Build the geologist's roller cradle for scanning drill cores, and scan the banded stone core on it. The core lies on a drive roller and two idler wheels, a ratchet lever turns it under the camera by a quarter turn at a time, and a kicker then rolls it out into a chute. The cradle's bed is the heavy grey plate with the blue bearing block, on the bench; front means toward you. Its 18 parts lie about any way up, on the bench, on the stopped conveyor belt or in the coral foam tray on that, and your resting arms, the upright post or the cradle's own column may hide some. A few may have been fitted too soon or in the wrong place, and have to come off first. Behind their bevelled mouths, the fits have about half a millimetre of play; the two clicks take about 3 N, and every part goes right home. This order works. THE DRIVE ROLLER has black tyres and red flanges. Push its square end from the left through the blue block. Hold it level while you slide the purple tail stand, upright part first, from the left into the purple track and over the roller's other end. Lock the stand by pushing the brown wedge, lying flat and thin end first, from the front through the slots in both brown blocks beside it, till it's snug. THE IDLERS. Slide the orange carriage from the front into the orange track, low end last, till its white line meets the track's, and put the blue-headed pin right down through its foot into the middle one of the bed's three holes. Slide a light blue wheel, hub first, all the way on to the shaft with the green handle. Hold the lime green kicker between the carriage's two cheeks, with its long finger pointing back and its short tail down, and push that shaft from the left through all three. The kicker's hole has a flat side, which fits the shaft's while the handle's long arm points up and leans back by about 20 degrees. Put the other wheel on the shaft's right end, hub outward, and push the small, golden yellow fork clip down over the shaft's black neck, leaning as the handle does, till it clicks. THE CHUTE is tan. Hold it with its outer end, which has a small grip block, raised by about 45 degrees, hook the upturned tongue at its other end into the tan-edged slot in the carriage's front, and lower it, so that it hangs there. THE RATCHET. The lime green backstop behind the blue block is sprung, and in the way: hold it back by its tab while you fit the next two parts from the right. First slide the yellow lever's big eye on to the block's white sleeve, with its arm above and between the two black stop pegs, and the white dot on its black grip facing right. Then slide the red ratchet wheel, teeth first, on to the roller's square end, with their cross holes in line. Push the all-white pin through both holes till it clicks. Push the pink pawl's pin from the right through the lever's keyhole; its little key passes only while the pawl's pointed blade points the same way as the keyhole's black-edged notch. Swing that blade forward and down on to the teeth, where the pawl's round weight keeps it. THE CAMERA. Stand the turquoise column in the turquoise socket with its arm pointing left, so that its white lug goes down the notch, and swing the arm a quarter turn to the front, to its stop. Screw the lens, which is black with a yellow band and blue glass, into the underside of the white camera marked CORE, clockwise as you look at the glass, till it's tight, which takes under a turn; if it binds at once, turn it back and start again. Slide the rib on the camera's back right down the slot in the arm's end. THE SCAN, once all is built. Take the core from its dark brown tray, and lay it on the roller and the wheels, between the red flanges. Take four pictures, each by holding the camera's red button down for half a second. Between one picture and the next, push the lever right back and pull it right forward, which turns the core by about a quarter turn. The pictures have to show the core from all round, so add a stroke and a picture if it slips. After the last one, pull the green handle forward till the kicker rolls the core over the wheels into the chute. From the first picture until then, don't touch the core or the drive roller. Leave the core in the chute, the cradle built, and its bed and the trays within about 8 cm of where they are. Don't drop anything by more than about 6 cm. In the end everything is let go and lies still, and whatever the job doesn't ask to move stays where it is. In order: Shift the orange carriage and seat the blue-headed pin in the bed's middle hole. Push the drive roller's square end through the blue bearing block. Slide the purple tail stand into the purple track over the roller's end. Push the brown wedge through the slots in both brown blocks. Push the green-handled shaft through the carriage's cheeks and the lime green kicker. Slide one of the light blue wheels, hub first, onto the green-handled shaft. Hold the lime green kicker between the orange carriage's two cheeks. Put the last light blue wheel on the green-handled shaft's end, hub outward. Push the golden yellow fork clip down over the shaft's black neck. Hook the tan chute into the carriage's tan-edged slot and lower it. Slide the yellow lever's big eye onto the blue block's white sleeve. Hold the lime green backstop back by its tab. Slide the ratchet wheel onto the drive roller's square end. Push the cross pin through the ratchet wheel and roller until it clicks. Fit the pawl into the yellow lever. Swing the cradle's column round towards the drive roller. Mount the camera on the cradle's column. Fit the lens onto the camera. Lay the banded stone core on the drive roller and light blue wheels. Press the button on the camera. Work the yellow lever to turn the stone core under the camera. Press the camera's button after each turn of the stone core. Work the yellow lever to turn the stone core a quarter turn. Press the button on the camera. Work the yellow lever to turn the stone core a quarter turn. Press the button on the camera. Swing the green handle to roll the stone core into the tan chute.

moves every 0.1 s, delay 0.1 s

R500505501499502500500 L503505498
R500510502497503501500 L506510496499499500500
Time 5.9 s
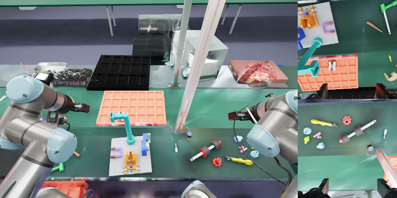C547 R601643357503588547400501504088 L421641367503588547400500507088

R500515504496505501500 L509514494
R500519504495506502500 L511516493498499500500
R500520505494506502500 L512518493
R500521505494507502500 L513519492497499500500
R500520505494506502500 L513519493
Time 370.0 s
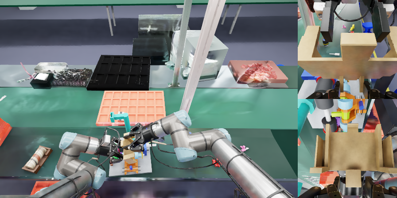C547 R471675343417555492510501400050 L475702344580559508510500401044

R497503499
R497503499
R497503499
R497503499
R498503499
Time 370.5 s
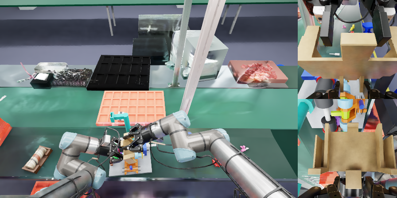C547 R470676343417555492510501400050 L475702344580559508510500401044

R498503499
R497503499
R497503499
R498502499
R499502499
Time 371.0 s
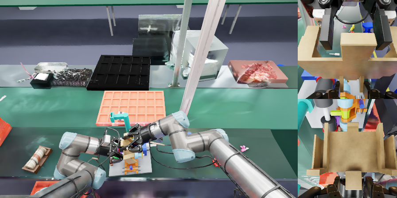C547 R469676343417555492510501400050 L475702344580559508510500401044

R499502500499500500460
R500501500499500500460
R500501500499500500460
hold
R500500500500500500465
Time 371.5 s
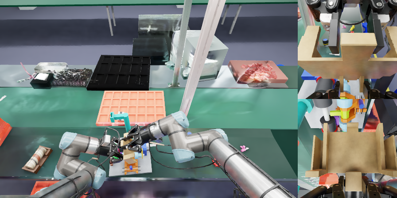C547 R469677343417555492510500400031 L475702344580559508510500401044

R500500500500500500470
R500500500500500500470
R500500500500500500470
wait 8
L500500500500500499514
L500500500500500499512
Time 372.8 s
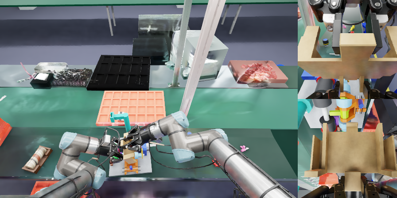C547 R469677343417555492510500400031 L475702344580559508510500401044

L500500500500500499512
L500500500500500500512
L500500501500500500509
hold
hold
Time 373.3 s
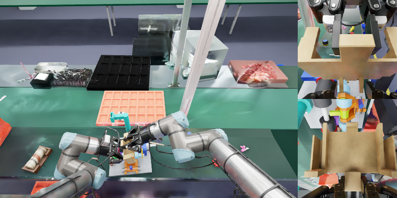C547 R469677343417555492510500400031 L475702344581559508510500400056

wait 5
R501503495504494496490 L496498499
R502507490508489492490 L492495499
R502507490507489492490 L492495499
R503509486509484489490 L490493499
R503510484510481488490 L489492499
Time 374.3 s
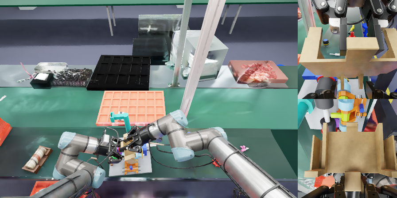C547 R469678341421560489518505402031 L473702344581559508510500400056

R503508486508484490490 L491493499
R503510484509481489490 L489492499
R504511483509480489490 L488491500
R503509486507483491490 L490493500
R503510485507480490490 L487492501
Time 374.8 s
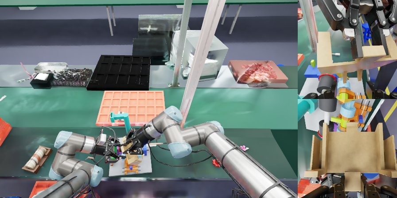C547 R471682336432571480539512409031 L470699344581559508510500400056

R504511484507478490490 L485492501
R503509486505482492490 L487494501
R503510485505479491490 L485493502500500501500
R504511483505477491490 L484493502
R503509486504481493490 L487494502
